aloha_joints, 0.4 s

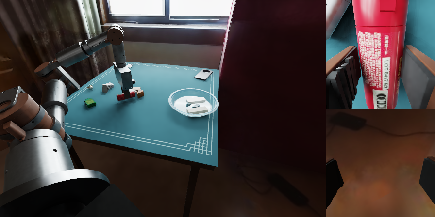R joints -102 78 112 -98 24 45 -11, 652 -465 -364, 73 -1 -69, 1 -100 3, 72. L joints -12 11 -11 -101 -98 111 -14, 519 631 38, 0 1 -100, -38 -93 -1, 33. Torso joints 155. Base. Head 41 37. Camera 133 49 439, 61 53 -59, 65 -76 -1
[-0.208, 0.191, -0.189, -1.765, -1.715, 1.938, -0.245, 0.46, -1.782, 1.362, 1.955, -1.713, 0.416, 0.787, -0.197, 1.00, 0.155, 0.000, 0.000, 0.000, 0.710, 0.649]

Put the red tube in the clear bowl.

[-0.259, 0.218, -0.210, -1.733, -1.735, 2.006, -0.249, 0.36, -1.782, 1.362, 1.955, -1.713, 0.416, 0.787, -0.197, 1.00, 0.155, 0.000, 0.000, 0.000, 0.707, 0.647]
